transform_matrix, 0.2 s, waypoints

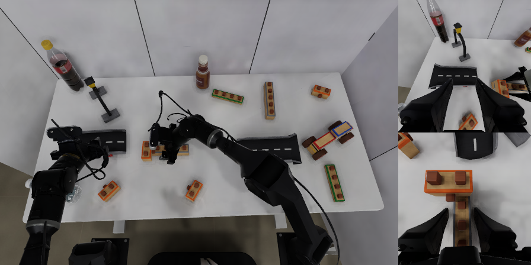R 331 135 18, -1 51 -86, 100 -2 -3, 54. L 298 332 181, 72 6 -69, 8 -100 0, 47. Camera 2 13 852, 43 -1 -90, -2 -100 0
right matrix: 0.031 0.999 -0.015 0.331 0.857 -0.019 0.515 0.135 0.514 -0.029 -0.857 0.018; gripper: 0.054
left matrix: 0.684 0.080 0.725 0.298 0.051 -0.997 0.061 0.332 0.727 -0.005 -0.686 0.181; gripper: 0.047

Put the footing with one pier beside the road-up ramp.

right matrix: 0.030 1.000 -0.001 0.333 0.852 -0.025 0.523 0.137 0.523 -0.016 -0.852 0.020; gripper: 0.053
left matrix: 0.677 0.079 0.731 0.299 0.053 -0.997 0.059 0.331 0.734 -0.001 -0.680 0.183; gripper: 0.048
